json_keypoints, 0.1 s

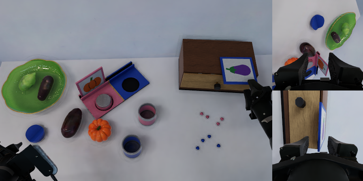R 414 -367 132, 97 14 -21, 21 2 98, 42. L 192 320 194, 64 11 -76, 60 55 58, 38. Camera 3 2 855, 49 1 -87, -1 -100 -2
{"right": {"points": [297.5, -383.5, 158.0, 406.9, -367.8, 101.9, 420.2, -366.4, 163.0]}, "left": {"points": [115.5, 307.1, 285.0, 209.3, 336.1, 210.3, 174.8, 304.4, 176.8]}}

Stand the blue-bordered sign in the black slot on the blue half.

{"right": {"points": [318.4, -380.0, 158.7, 427.1, -365.2, 100.6, 441.4, -363.9, 162.8]}, "left": {"points": [115.5, 307.1, 285.0, 209.2, 336.1, 210.2, 174.8, 304.4, 176.8]}}
